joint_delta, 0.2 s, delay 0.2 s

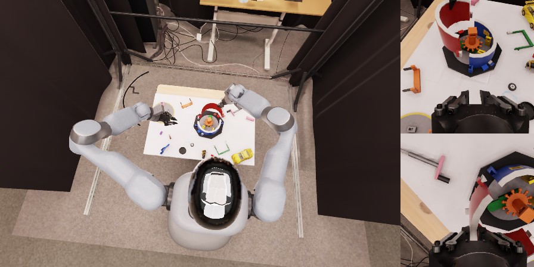R joints 29 76 -99 56 -91 34 21, 636 -38 138, 19 28 -94, -83 56 0, 13. L joints -41 -30 110 -90 -60 3 33, 469 233 170, 18 -54 -82, -95 -31 0, 21. Camera -1 42 1400, 31 2 -95, 10 -99 1

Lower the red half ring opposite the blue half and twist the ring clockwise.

R488517491487480477517487 L500500500500500500500501
